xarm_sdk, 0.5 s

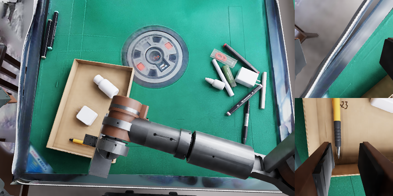R 361 136 81, 6 28 -96, 97 -22 -1, 24. L 460 451 92, 26 1 -96, 63 -76 17, 72. Camera 337 -16 758, 24 4 -97, 3 -100 -3
right.set_servo_cartesian([361.2, 135.6, 81.3, -179.6, -16.4, 77.0])
right.set_gripper_position(284)
left.set_servo_cartesian([459.7, 450.8, 92.1, 170.2, -11.8, 41.9])
left.set_gripper_position(850)

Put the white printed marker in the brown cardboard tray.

right.set_servo_cartesian([483.1, -29.3, 60.7, -181.0, -16.5, 54.7])
right.set_gripper_position(268)
left.set_servo_cartesian([458.4, 450.8, 89.9, 170.2, -11.8, 41.9])
